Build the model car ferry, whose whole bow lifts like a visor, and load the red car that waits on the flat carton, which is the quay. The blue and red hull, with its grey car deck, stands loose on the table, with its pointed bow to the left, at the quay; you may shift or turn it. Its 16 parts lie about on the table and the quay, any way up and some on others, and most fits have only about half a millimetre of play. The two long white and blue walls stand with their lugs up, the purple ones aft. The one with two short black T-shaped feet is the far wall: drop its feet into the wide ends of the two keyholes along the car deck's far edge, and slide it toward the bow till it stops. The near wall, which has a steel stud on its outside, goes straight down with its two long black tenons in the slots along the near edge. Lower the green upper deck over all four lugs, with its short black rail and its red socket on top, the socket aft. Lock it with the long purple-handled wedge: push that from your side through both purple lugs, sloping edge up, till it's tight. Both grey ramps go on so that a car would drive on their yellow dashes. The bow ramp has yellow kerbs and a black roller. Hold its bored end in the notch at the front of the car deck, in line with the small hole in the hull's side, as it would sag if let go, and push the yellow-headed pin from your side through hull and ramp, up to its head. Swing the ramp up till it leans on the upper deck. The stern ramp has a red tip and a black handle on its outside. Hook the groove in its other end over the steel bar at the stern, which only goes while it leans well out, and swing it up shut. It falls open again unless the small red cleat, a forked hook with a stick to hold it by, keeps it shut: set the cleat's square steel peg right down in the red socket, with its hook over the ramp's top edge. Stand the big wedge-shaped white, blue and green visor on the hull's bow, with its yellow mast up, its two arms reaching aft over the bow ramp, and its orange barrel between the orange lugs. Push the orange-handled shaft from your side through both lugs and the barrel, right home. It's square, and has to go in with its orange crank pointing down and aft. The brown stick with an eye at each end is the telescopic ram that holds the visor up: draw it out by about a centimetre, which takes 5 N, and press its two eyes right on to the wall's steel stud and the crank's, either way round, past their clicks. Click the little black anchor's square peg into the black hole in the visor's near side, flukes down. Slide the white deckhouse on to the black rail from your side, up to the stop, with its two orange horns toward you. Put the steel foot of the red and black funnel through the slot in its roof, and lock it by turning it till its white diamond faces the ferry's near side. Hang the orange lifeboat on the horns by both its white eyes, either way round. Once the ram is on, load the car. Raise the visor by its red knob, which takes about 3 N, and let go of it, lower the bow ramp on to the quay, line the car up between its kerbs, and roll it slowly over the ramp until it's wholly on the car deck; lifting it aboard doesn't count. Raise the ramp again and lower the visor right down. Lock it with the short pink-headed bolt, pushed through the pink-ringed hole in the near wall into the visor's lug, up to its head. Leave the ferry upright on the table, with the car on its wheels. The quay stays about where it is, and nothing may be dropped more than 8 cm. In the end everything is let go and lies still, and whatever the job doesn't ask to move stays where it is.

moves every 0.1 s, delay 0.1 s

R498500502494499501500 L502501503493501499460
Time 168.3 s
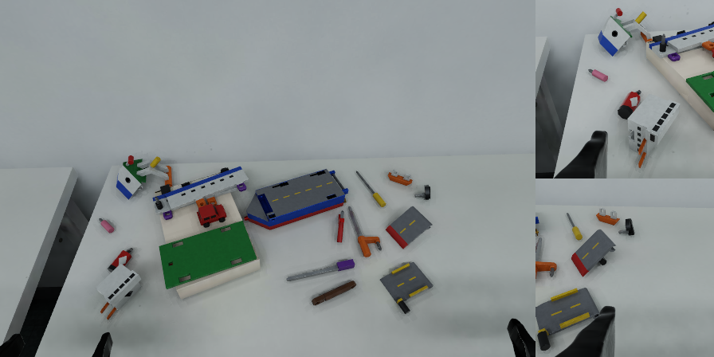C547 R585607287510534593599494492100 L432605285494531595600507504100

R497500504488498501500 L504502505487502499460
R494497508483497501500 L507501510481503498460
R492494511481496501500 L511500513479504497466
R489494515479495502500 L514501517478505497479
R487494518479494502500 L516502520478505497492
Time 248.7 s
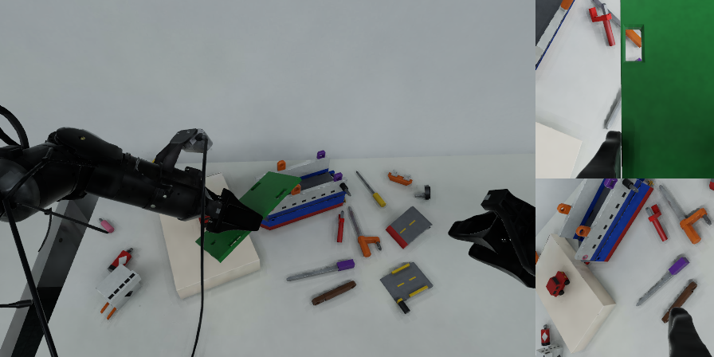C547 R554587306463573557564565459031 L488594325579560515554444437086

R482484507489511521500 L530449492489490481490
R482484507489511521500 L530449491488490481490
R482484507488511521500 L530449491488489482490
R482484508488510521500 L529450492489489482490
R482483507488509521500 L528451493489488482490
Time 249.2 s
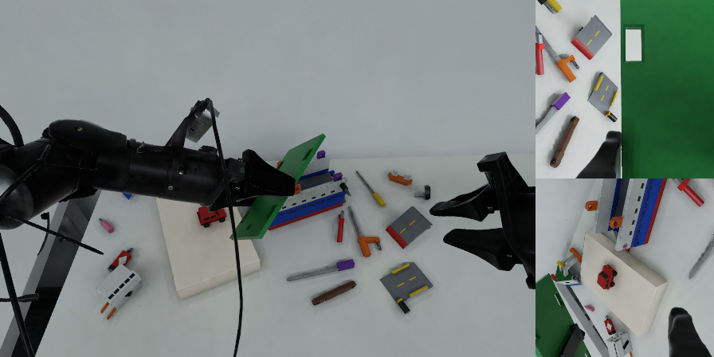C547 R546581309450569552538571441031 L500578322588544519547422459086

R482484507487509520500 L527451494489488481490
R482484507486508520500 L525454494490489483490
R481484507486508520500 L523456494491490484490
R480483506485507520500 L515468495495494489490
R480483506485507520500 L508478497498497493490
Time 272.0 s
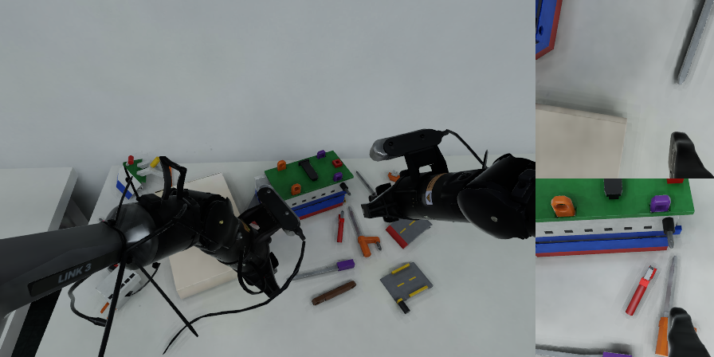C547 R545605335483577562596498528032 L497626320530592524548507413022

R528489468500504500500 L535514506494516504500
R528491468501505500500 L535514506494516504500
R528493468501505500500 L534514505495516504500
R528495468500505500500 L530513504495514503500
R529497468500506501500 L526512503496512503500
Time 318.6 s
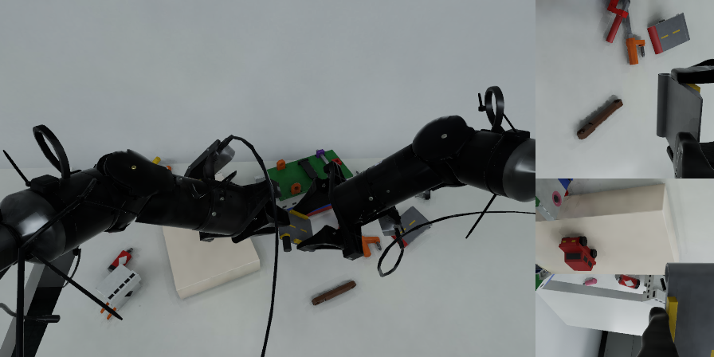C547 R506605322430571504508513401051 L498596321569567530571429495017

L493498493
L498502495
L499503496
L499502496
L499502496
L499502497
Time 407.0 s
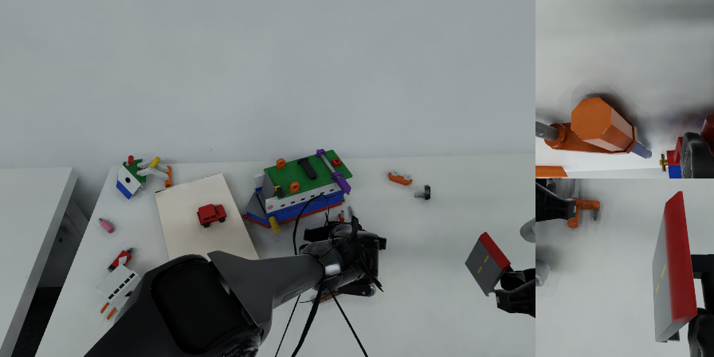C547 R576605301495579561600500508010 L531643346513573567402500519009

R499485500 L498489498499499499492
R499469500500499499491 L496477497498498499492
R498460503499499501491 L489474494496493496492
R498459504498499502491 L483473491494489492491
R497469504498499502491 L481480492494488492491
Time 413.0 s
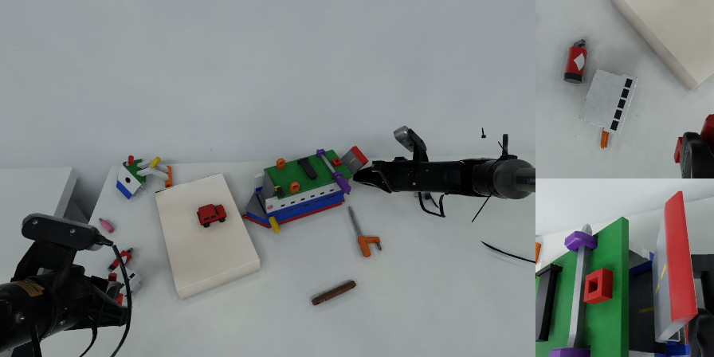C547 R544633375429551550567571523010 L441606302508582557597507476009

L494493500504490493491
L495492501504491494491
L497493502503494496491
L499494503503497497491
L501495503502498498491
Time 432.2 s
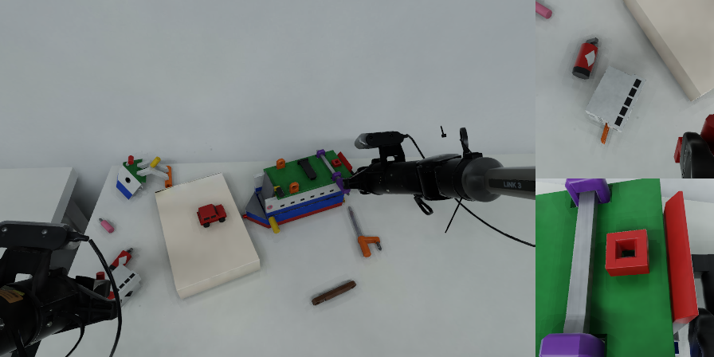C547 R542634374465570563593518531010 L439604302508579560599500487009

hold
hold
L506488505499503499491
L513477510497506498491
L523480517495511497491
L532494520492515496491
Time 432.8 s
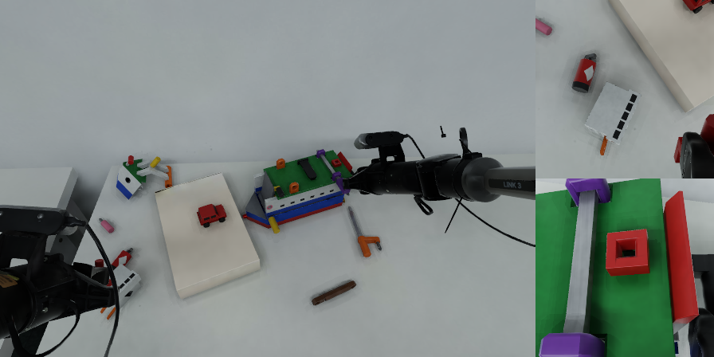C547 R542634374466570563593518531010 L440598305510578561599500484009

L531504518492514496491
L533506519493515495491
L534506522494515495491
L536505523495515495491
L537505523496515494491
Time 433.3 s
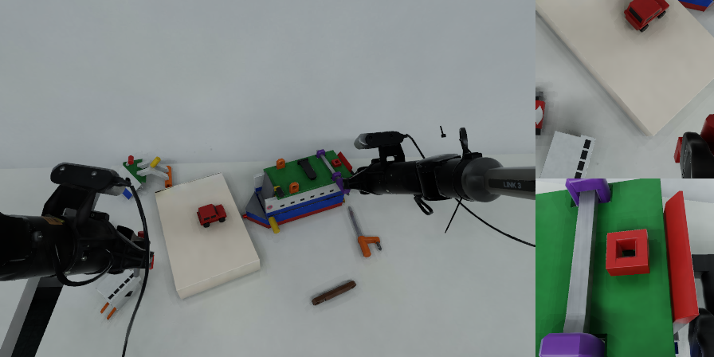C547 R542634374466570563593518531010 L454598316527582550593491464009

L537506523496515494491
L538505524497516493491
L528504515497511495491
L528504515498511495491
L531504517499511494491
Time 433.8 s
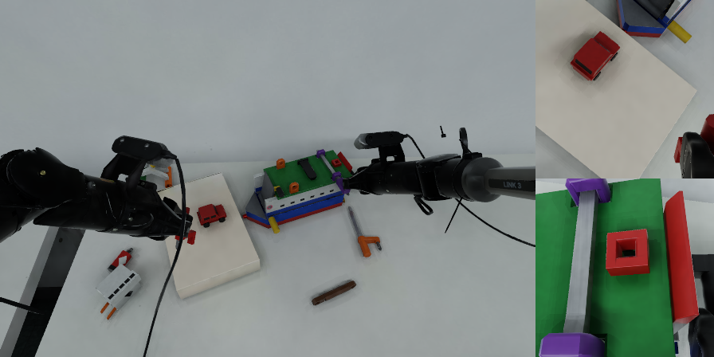C547 R542634374466570563593518531010 L465600326540581544586485451009

L537504522500514494491
L528503514499510495491
L528503514500510495491
L531503517501511494491
L537503522502513493491
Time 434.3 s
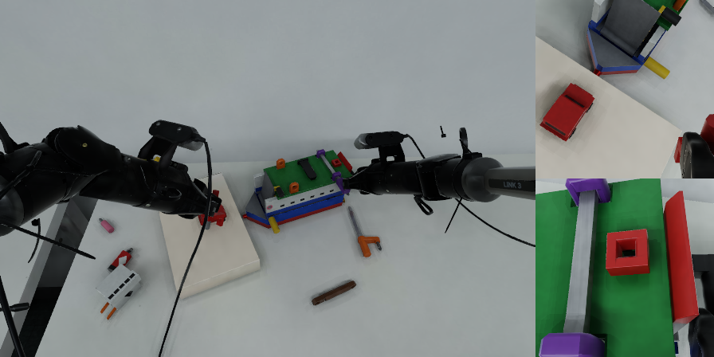C547 R542634374466570563593518531010 L476601336551576540577481439009

L528503513501510494491
L528502513501510494491
L531501516502510493491
L538501521504512492491
L529502513502509494491
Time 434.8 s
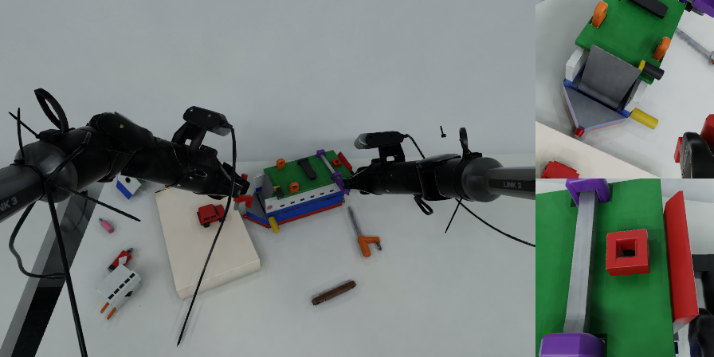C547 R542634374466570563593518531010 L488602346561570537567478429009

L529502513503509493491
L531501516505510492491
L537500521507512491491
L528500513504509494491
L529500513505509493491
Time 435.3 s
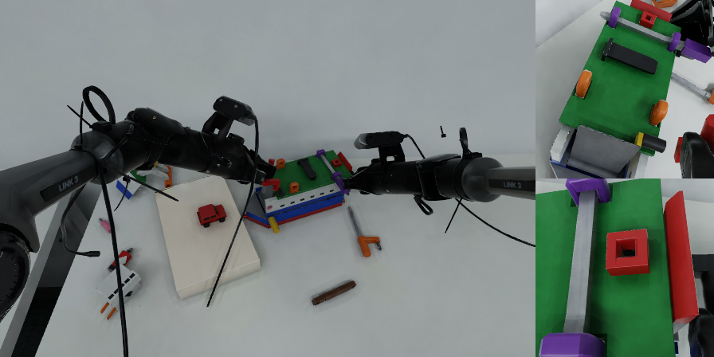C547 R542634374466570563593518531010 L497603354570563535559479422009

L532499515506509492491
L537500520508510491491
L540500521509511490491
L540499521511511490491
L536498518510510490491
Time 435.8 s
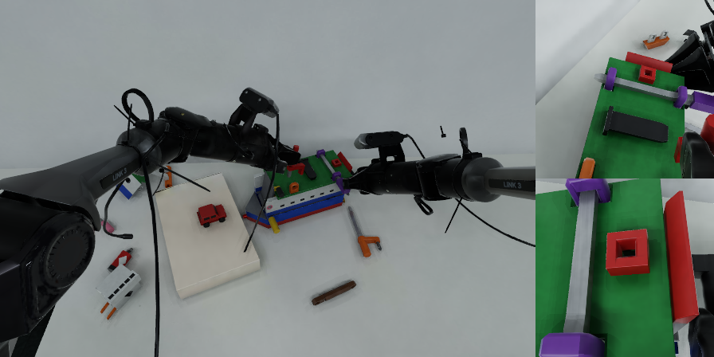C547 R542634374466570563593518531010 L511604366579550535548484413009

L536498519512509490491
L536497518513509490491
L532497515511508491491
L529498511509507492491
L525497507508506493491
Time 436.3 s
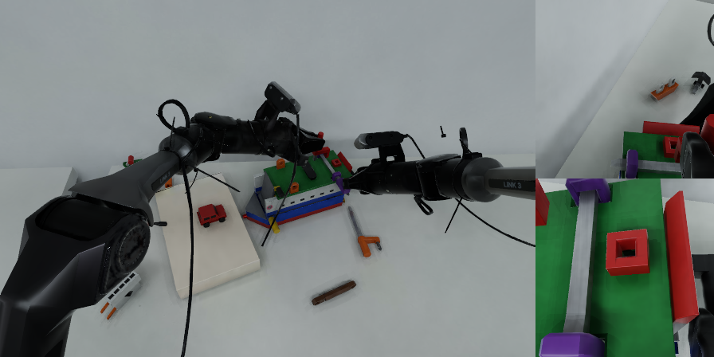C547 R542634374466570563593518531010 L522605376587535535539495408009

L522497505507505493491
L520497503506505494491
L516497501505505495491
L513499497503504497491
L511502494501504498491
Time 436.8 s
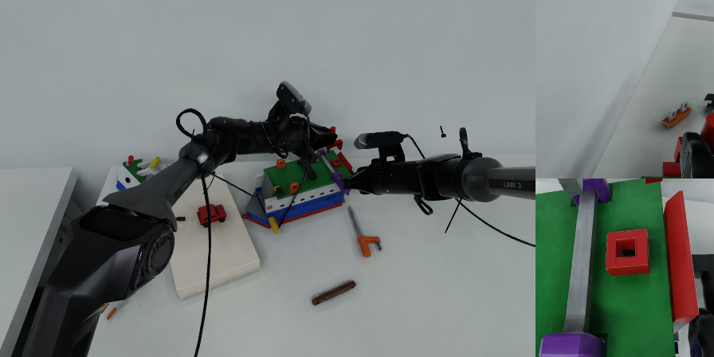C547 R542634374466570563593518531010 L528606380589528536537500407009

L511503493500503498491
L511504493499503498491
L511504494500503498491
L509502495
L507500495
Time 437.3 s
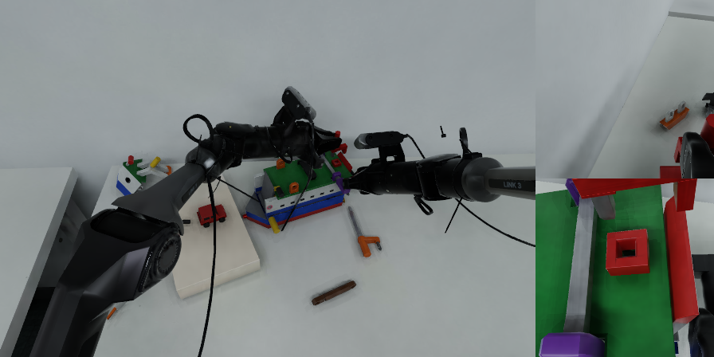C547 R542634374466570563593518531010 L530609379590527534536501407009

L505498495
L504496496
L504497496
L504497495
L504497495
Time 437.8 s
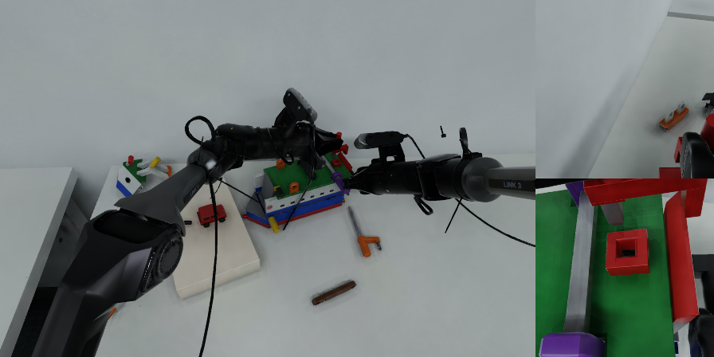C547 R542634374466570563593518531010 L531609379590526534535501406009

L503498496
L502499497
L501500498
hold
hold
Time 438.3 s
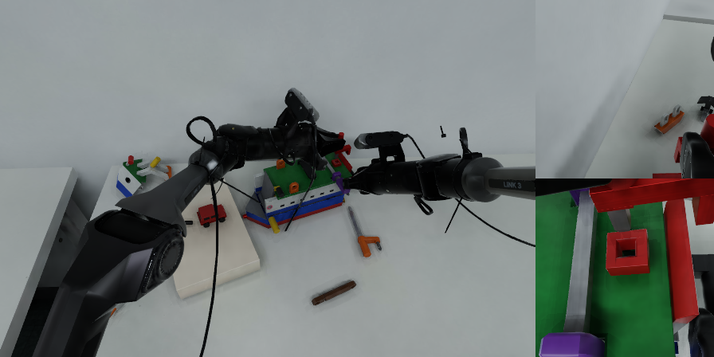C547 R542634374466570563593518531010 L532608378591526533534501406009

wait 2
L500501498
L501502497499500501491
L501503497
L501500497
L501499498
L500497500
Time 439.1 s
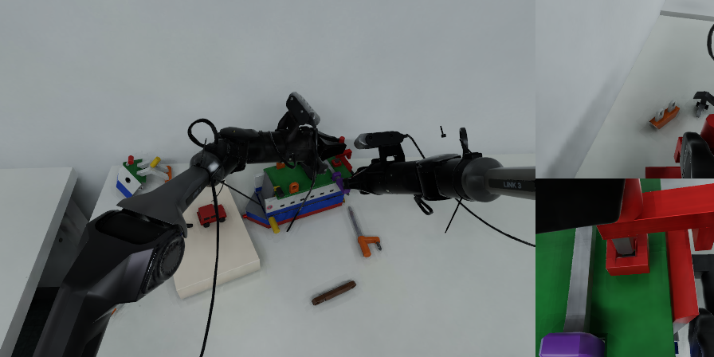C547 R542634374466570563593518531010 L532610377591527532534499406009

L500496500
L500496500
L500496500
L500497501
L499498501
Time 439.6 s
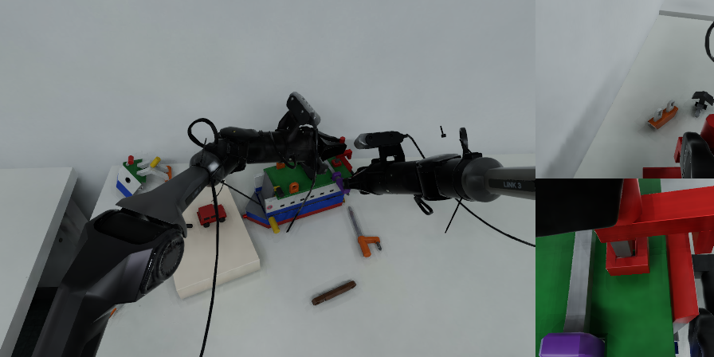C547 R542634374466570563593518531010 L532610377591527532533499406009

L499499502
L499499502
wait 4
L499500501
hold
L499502501
L499503501
L499505500
L499506500
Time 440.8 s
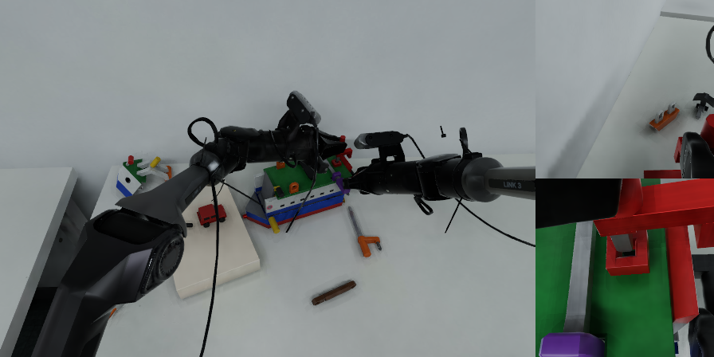C547 R542634374466570563593518531010 L532609377591527533534500406009

L499505500
L499506500
L499507500
L499506500
L499506500
L499506500
L499505500
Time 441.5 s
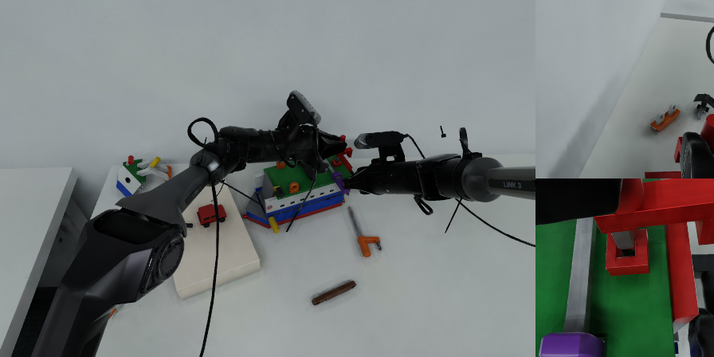C547 R542634374466570563593518531010 L532609377591526533534501406009

L499505500
L499504500
L500503500
hold
hold
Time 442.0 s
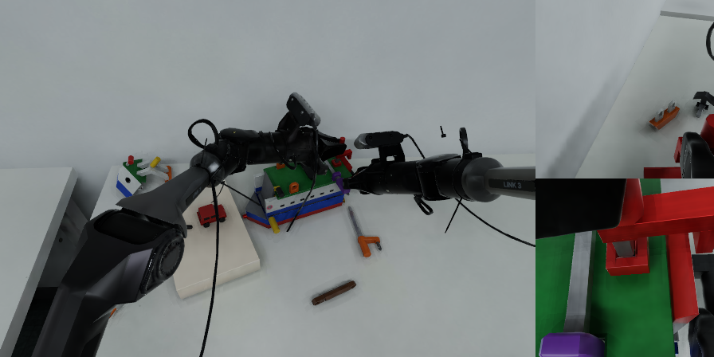C547 R542634374466570563593518531010 L532610377591527533534500406009

hold
L499500501
L498498502
L499501501
L500503499
L500502499
L500503499
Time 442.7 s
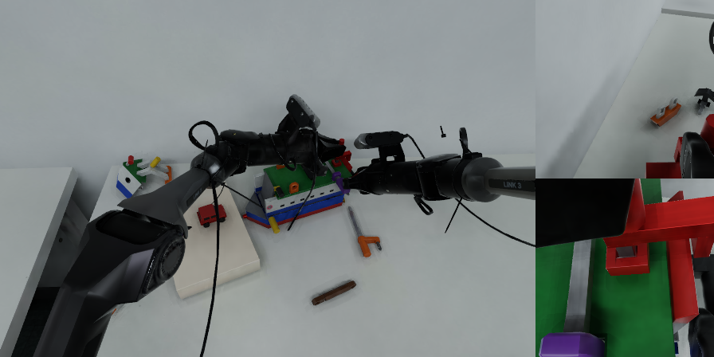C547 R542634374466570563593518531010 L532612377591527533534500406009

L501505498
L501506498
L501507498
L500506498
L500504498
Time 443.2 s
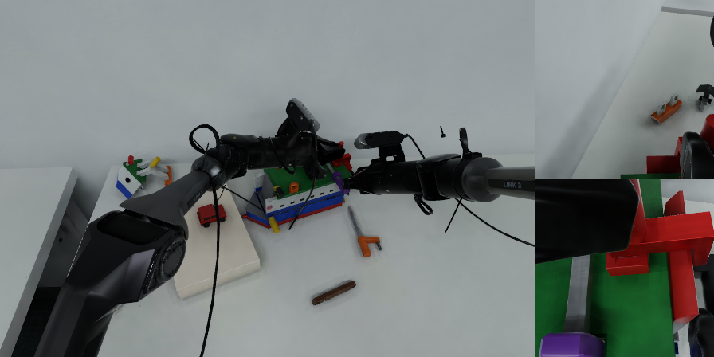C547 R542634374466570563593518531010 L532613377591527533534500406009

L500502499
L500502499
L500502499
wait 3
R500501500500500500514 L500501499499501500519
R500500500500500500508 L500501499499501500519
R500500499500500499505 L501501499499501500514
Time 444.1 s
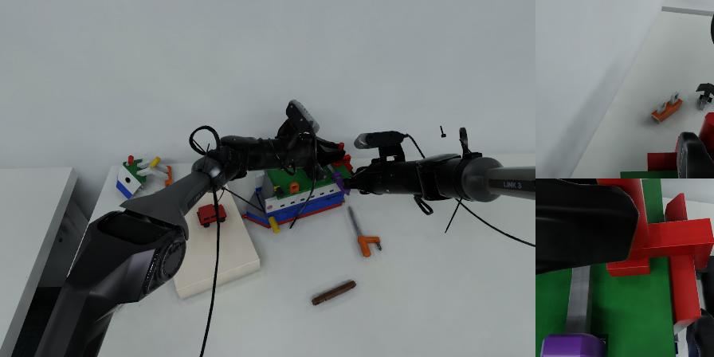C547 R542633374466570563593517531019 L532615377591527532534499406025

R500502499 L501497499
R501504499 L501494500
R499504499 L501494500
R499503499 L501495500
R499503499 L500496500
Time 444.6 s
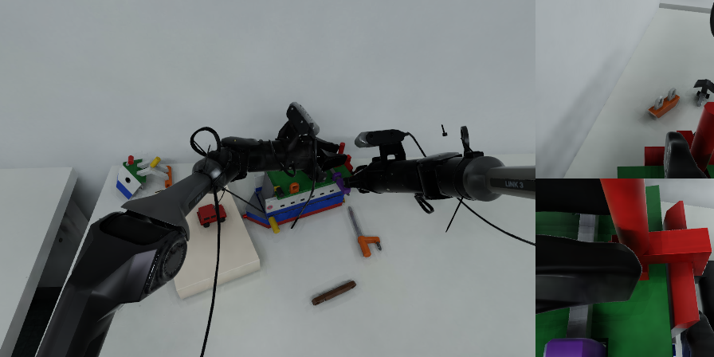C547 R542633374466570563593517531018 L532615377591527532533499406026

R499503499 L500497500
R504495492 L488494498501499501500
R509487484 L476491495
R514481474498500500500 L463490495501497505500
R517478470498501501500 L456489499500494508500
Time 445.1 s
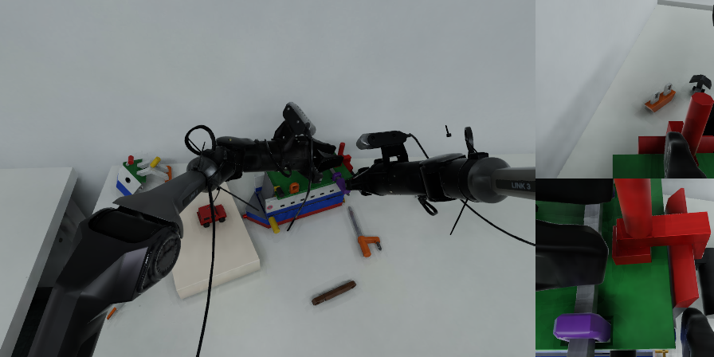C547 R544630370467570563594516532018 L527614375590530532534499406026

R519481465495501501500 L457491502499492511500
R518485461494501501500 L461496504499492513500
R517488460492501501500 L465500505498491514500
R517489459492501501500 L465502506497491515500
R518489458492501500500 L464502506497490515500
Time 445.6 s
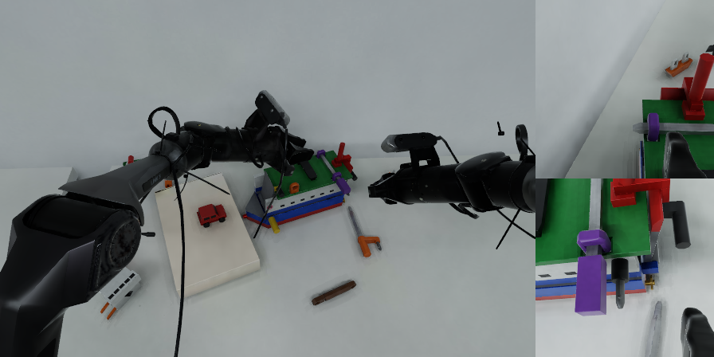C547 R551623356468574558594519528018 L512610375581544539541504409026

R519489458493502500500 L464501506497490515500
R519489457493502499500 L463501507498490515500
R519489457494503498500 L463501507498490515500
R518490458494503497500 L463501507498490515500
R519490458494504496500 L463501507498490515500
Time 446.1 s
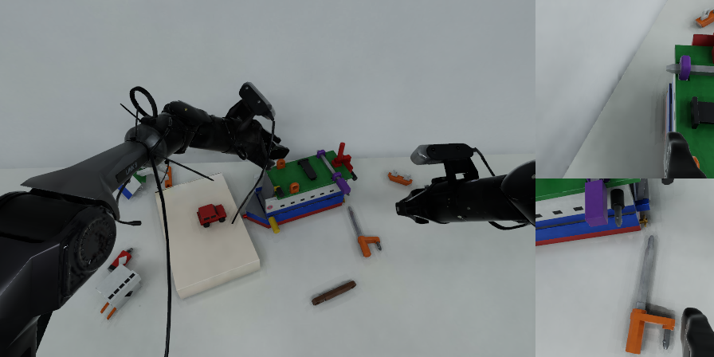C547 R557617339471579553595519525018 L499610376567560543548509413026

R520490458495505496500 L463501507499490515500
R520490458496505496500 L463499509500489514500
R520491458497505495500 L463498509501489514500
R520491458498506494500 L463498510501489514500
R521491458499506494500 L463498510502490514500
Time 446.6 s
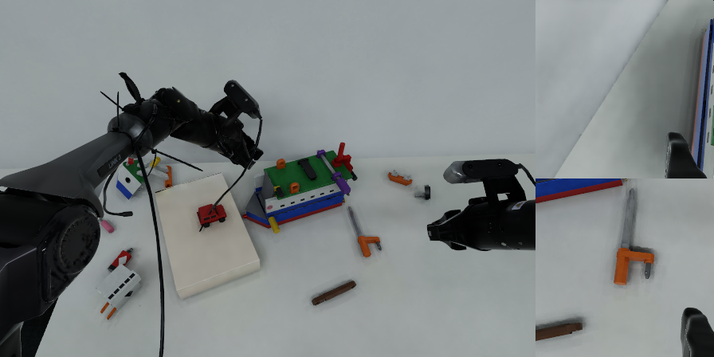C547 R565611323479583552597513518018 L486612377548574547555517418026

R521490458501506493500 L462499509502489514500
R520490458503506493500 L461501508502489514500
R519491461503506493500 L463501508502490514500
R516492465504505494500 L460504508502489515500
R514493468505505494500 L456506508503488517500
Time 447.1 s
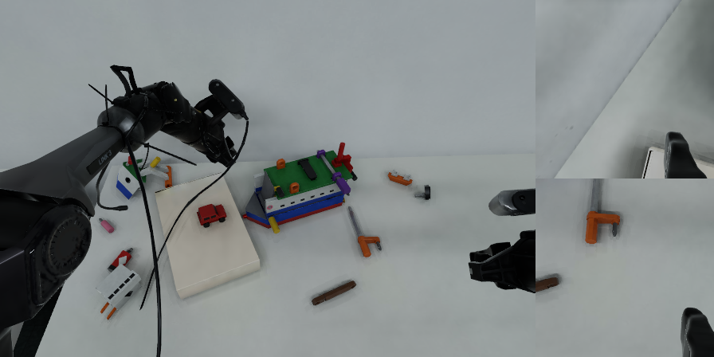C547 R572605307491581558599503511018 L472614379525582551560528425026

R510497478504504496500 L465504507503490513500
R507500487501503498500 L464506507504490513500
R503502495 L461508508504489514500
R501502497 L467507507504491512500
R501502498 L465508507504490513500
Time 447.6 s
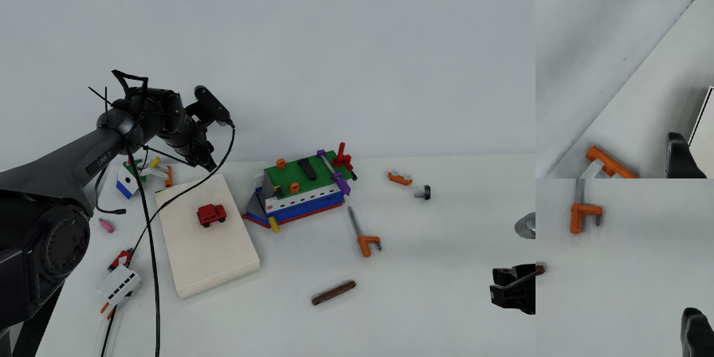C547 R575604302496579561600500507018 L457616381501584555563542435026

R501502498 L462512507504490514500
R501502498 L469511507504492512500
R501502498 L470514507503492512500
R501501499 L472514506503493511500
L473513505503493511500
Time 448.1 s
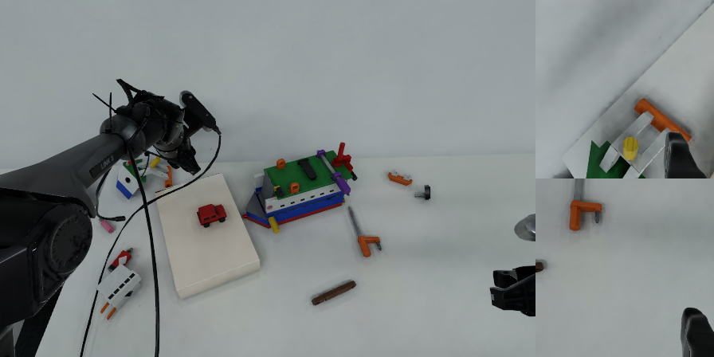C547 R575605302496579561600500507018 L444619383480580557563555445026

L477512504502495509500
L481511503501496507500
L484510502501497506500
L487510501500497505500
L488510501500497505500
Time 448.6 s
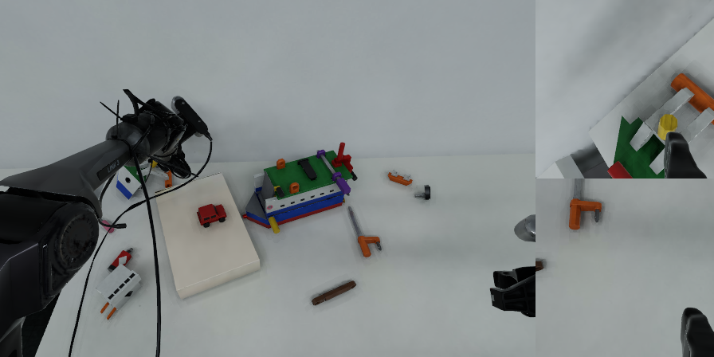C547 R575605302496579561600499508018 L438621384469576557560563450026

L489510501500497504500
L489508501500498504500
L489507501500498504500
L492506501500499503500
L495506501
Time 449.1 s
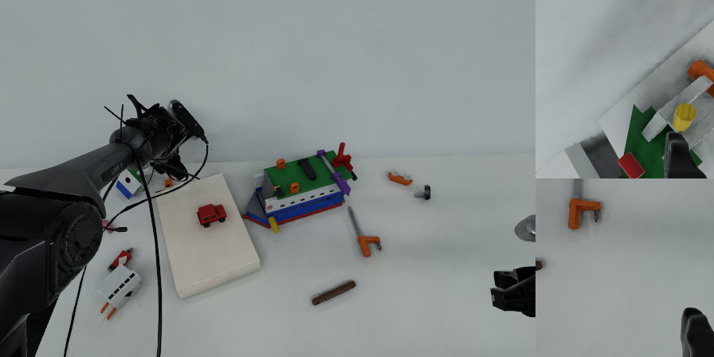C547 R575605302496579561600499508018 L434622384462573557559566453026

L497506500
L498505500
L498505500
L498506500
L499505500
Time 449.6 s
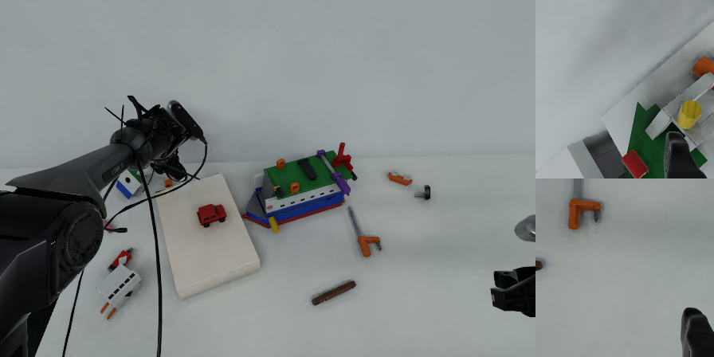C547 R575605302496579561600499508018 L433623384462573556558567453027

L500505500
L501502501
hold
hold
hold
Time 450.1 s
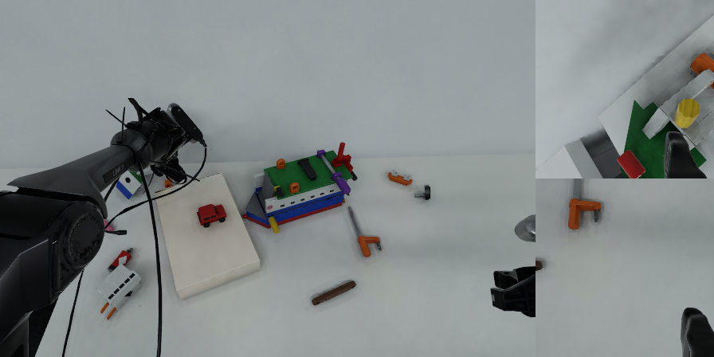C547 R575605302496579561600499508018 L433624384462573556558566453026

hold
hold
L497505505
L495510509
L495510510
L495509510
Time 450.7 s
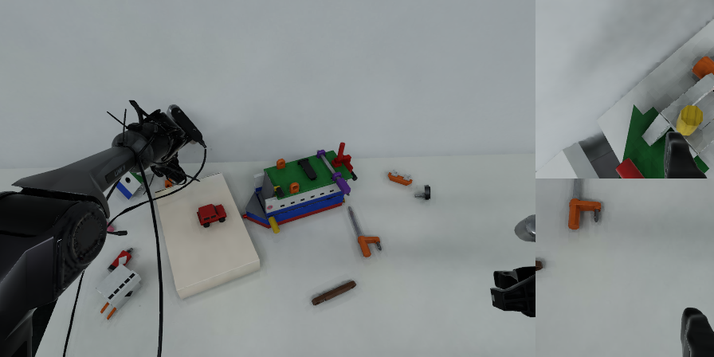C547 R575605302496579561600499508018 L431627386461574556558566453027

L497506509
L497504509
L499502506
L499502505
L499502506
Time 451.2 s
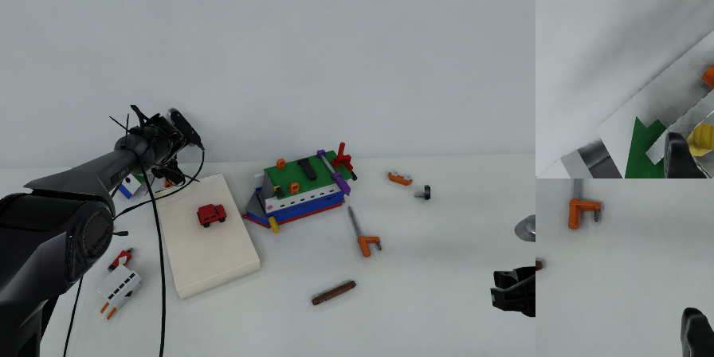C547 R575605302496579561600499508018 L430630388461573556558567453027

L498503507
L498504506
L499502504
L500500503
L501498502
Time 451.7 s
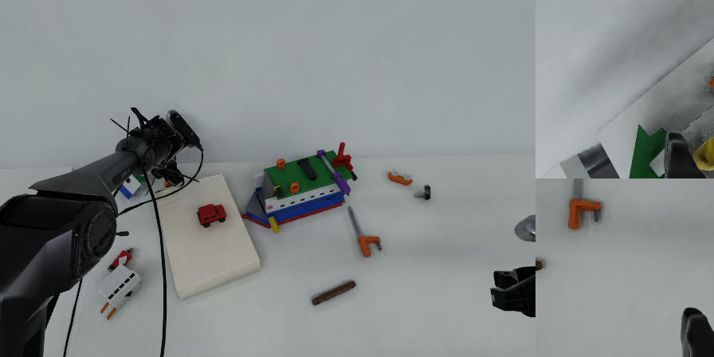C547 R575605302496579561600499508018 L429632390461573556557567452027

L502498502
L502498501
L502498501
L502498501
L501498501
hold
